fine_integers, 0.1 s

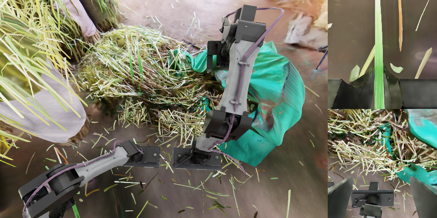R 279 -195 434, 47 0 -88, 0 -100 0, 87. L -188 469 21, 61 31 -73, 52 -85 7, 13. Camera -193 10 959, 48 2 -88, 4 -100 0
27914,-19507,43378,-30466,-10,-7662,8700,-18831,46860,2069,-26847,-7992,-10925,1349

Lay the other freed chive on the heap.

27908,-19497,43377,-30461,-23,-7636,8700,-19654,47644,5559,-26733,-7701,-10398,1100
